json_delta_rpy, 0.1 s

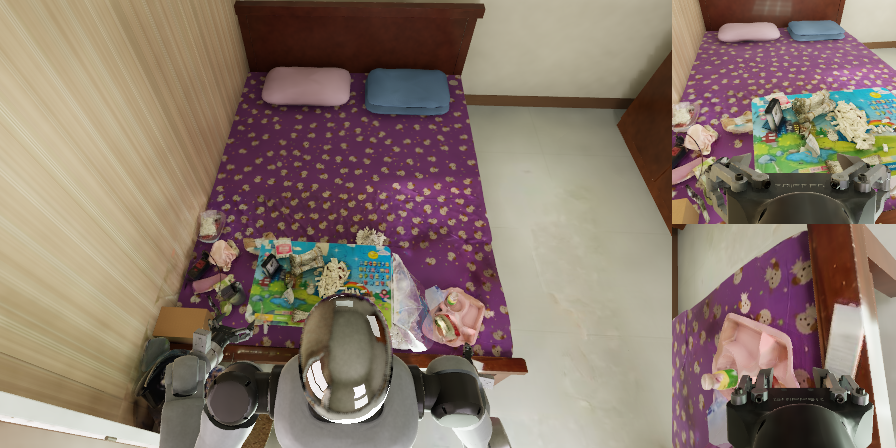R 316 -510 59, 66 -26 -71, -71 11 -70, 48. L 294 337 511, 77 -22 -60, -25 -97 4, 102. Camera -157 3 1712, 56 2 -83, 0 -100 -2

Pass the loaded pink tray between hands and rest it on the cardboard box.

{"right": {"position": {"x": -0.7, "y": 0.0, "z": 0.5}}}
